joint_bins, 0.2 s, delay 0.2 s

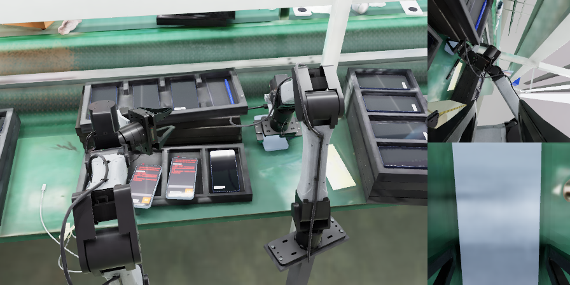R joints -20 108 61 -25 -1 -2, 369 -362 16, 31 -9 -95, -31 -95 -1, 94. L joints -14 74 47 10 56 -90, 309 8 281, 32 -94 -16, 27 -7 96, 45. Camera -477 270 991, 65 -32 -69, -44 -90 0

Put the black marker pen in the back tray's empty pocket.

115 86 90 132 134 138 234 128 128 128 128 128 128 116
